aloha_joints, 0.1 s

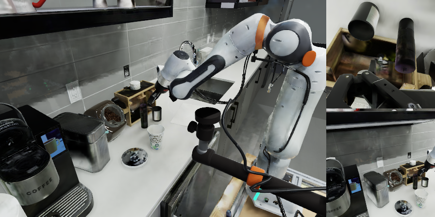R joints 8 -4 -8 -136 -14 166 1, 623 11 357, 53 -5 -84, -15 98 -15, 80. Camera -2 724 851, 53 -69 -50, -79 -61 0
[0.141, -0.064, -0.133, -2.366, -0.247, 2.893, 0.021, 0.91]

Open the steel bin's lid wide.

[0.223, -0.093, -0.090, -2.322, -0.171, 2.767, -0.127, 0.78]
